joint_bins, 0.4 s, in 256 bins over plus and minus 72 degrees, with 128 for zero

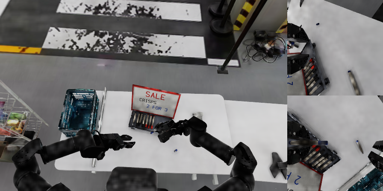R joints -63 -56 87 -99 8 -1 38, 466 -133 148, 24 49 -84, 73 48 49, 10. L joints -60 56 -84 -118 -103 -37 -9, 376 35 166, 26 -61 -75, 81 56 -17, 29. Camera 35 -28 1380, 48 0 -88, 2 -100 2

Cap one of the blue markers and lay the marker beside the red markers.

118 163 135 196 183 67 99 17 105 115 105 143 62 115 189 79
